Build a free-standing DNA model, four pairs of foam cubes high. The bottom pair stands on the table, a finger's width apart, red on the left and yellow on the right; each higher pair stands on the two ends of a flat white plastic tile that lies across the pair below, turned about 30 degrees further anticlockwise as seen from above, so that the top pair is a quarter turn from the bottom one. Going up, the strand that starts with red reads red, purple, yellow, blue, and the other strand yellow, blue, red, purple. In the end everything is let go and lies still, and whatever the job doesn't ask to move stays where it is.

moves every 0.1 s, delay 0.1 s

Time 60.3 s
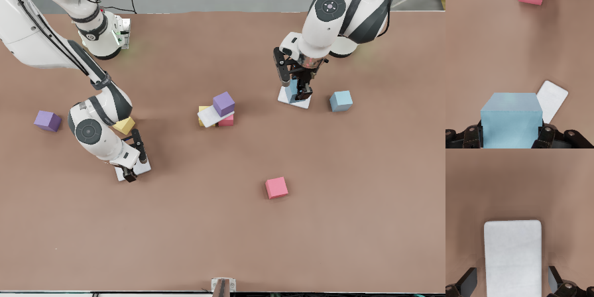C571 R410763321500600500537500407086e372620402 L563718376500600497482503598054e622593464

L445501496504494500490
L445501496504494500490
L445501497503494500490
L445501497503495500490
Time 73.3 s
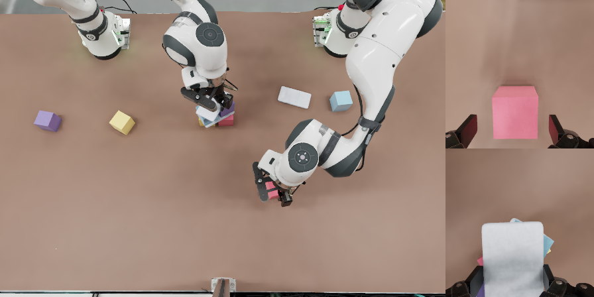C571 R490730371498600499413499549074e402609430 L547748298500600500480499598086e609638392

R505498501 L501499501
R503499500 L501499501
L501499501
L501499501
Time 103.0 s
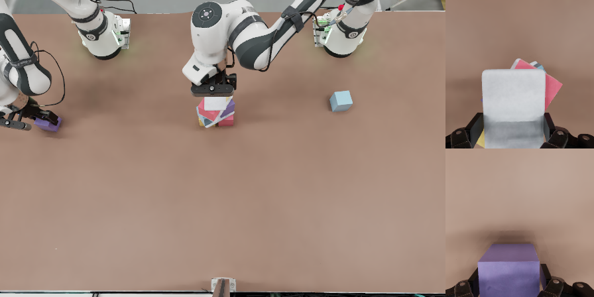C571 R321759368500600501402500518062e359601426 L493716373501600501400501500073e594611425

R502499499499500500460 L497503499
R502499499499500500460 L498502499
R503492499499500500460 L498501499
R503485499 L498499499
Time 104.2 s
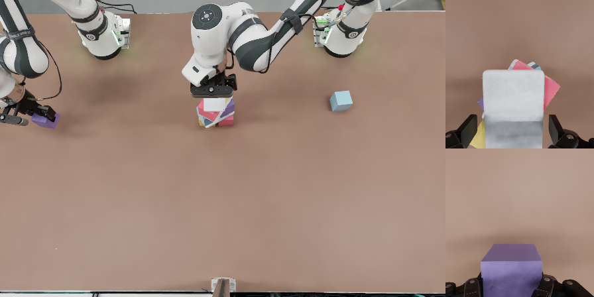C571 R331741364500600499401500517054e360594444 L492717372499600501400499500086e593611425

R538479511 L511480501
R541482510 L520473504
R546482510501500501490 L535475507
R549481509 L549479510
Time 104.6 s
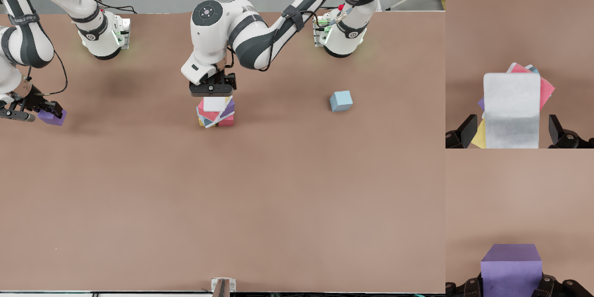C571 R342735364501600499401501516054e360593453 L492713371498600499400498499086e595610426

R549477510 L558486513
R547474510501500501490 L563492515503500498500
R532479511 L548495514
R530477511 L542497513
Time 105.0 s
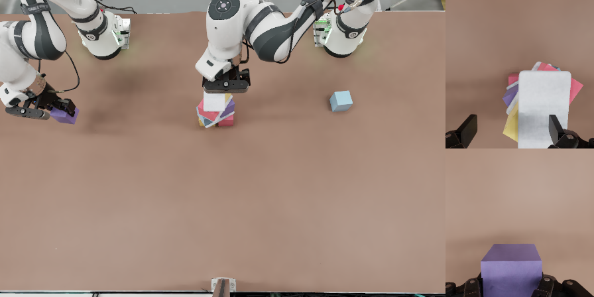C571 R356730364502600499401502514054e361592458 L504710372501600500400501499086e601604431

R531475511501500502490 L537498513
R535473510 L537498513501499501500
R540470509 L539500512
R541467507 L540500511
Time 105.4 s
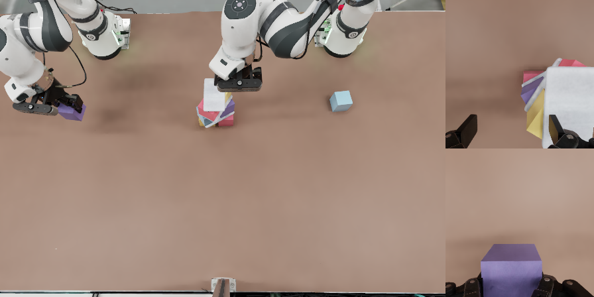C571 R366725365502600499401502513054e362592464 L513710373501600501400501498086e606601436

R541466506 L541501511
R530474506 L532500510
R531475506501502501490 L532501510
R533474506 L532503510501499501500
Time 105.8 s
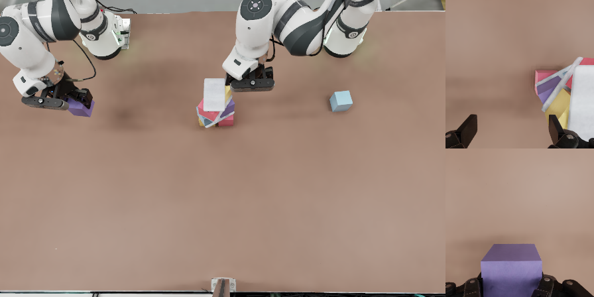C571 R377717364500600499401501511054e362592469 L521711374501600501400501497086e609598440

R539471506502502500490 L535505510
R532476506 L529503509
R533474506 L531503509
R534474506502502500490 L533503510
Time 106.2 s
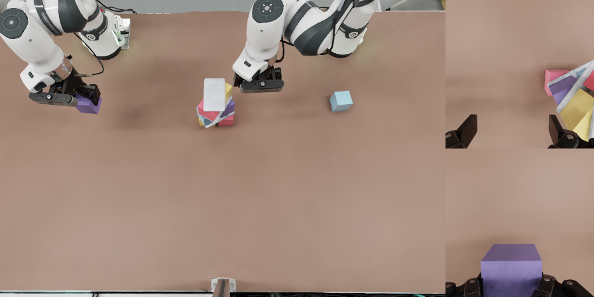C571 R386711364500600499401500510054e362592470 L528714375501600502400501497086e612597443

R537472506 L535504510
R541470506 L542506511501499502500
R543470506501502501490 L547508511
R531478507 L539505510
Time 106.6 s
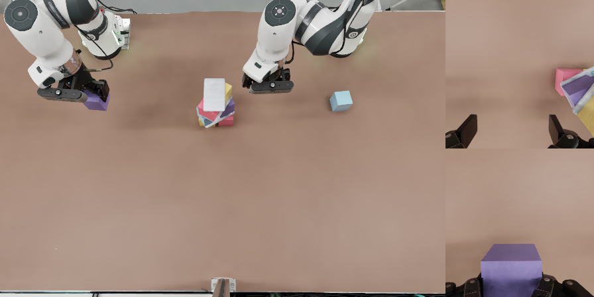C571 R397704364501600499400501509054e363592471 L536717376501600503400501496086e614595446

R532483506 L541505511
R535487506502502501490 L542506512500499501500
R542491505 L547508513
R548495504503502501490 L552510513
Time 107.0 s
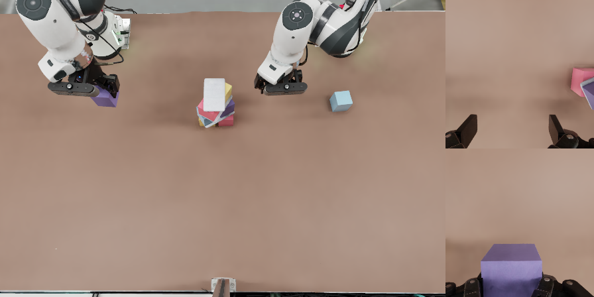C571 R407699364501600498400501508054e364592471 L546720377501600503400501496086e617594451

R550499502503502501490 L553510513500498501500
R550501500503502501490 L553510513
R550501499503502501490 L553510513
R550501499503502501490 L552510513500499502500
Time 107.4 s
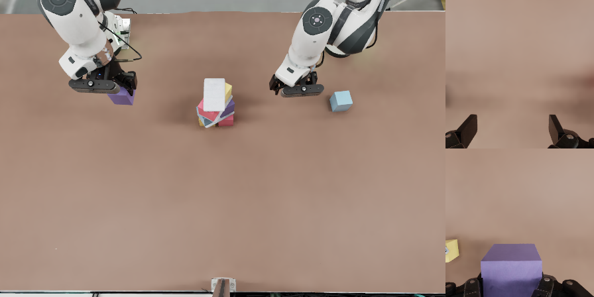C571 R421698365501600498400501506054e367592467 L559725379501600504400501494086e621593455

R551501499503502501490 L552510513500498502500
R551501499503502501490 L551510513
R551500499502502502490 L551510513
R550500500502502502490 L550510513500499501500
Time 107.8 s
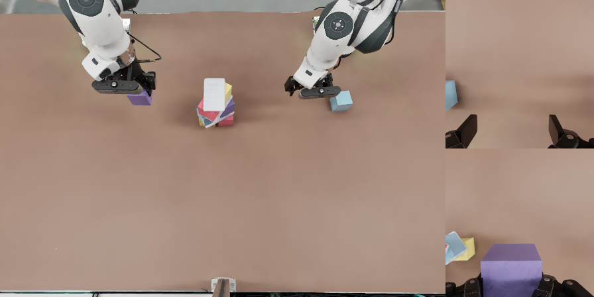C571 R436698364502600498400502504054e372592460 L573729380501600505400501493086e624593459

R549500500502502502490 L550510513
R548500499502502502490 L549510513500498501500
R547501498502502503490 L549510513
R547501497502502503490 L549510513
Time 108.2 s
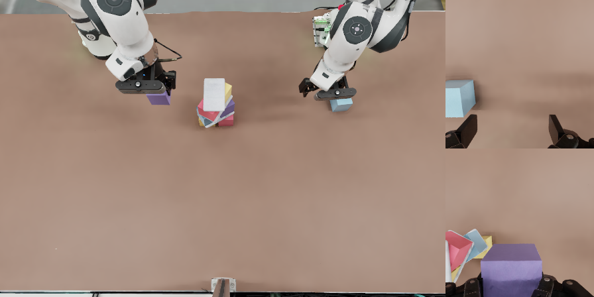C571 R451698365503600499400503502054e377593454 L587734382501600506400501492086e626593461

R547501497502502504490 L549510513499499501500
R547501496501502504490 L549509512499499501500
R546501495500502505490 L543507511
R545502494500502505490 L537505510499499500500
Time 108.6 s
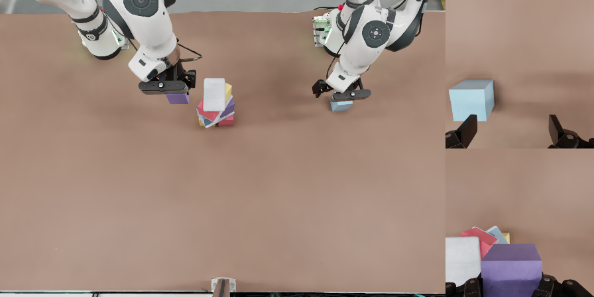C571 R466697365504600501400504501054e382596446 L599738383499600507401500490086e628593462

R538502494499501505490 L531503510
R532502494499501505490 L527502509499500500500
R525502494499502505490 L526502509
R520502494499502505490 L526503509499500500500
